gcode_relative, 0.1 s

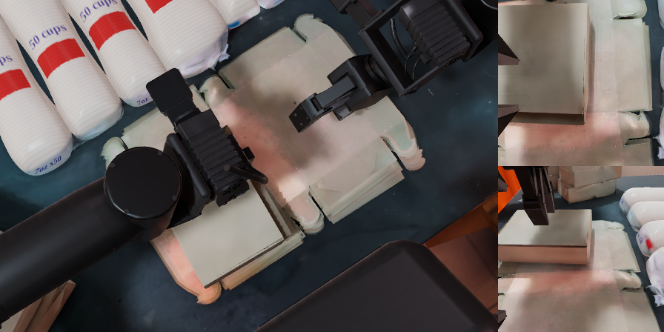R 337 -156 143, 2 74 -67, -1 -67 -74, 104. L 335 -14 109, 0 -5 -100, -1 -100 5, 41. Camera 165 50 1074, 17 -11 -98, -53 -85 0

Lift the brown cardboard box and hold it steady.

T1 G91 G1 X-2.4 Y12.4 Z-3.9 A1.5 B0.0 C-0.1 S104.5
T2 G91 G1 X-1.1 Y12.9 Z-1.5 A-0.5 B-0.2 C0.0 S40.1
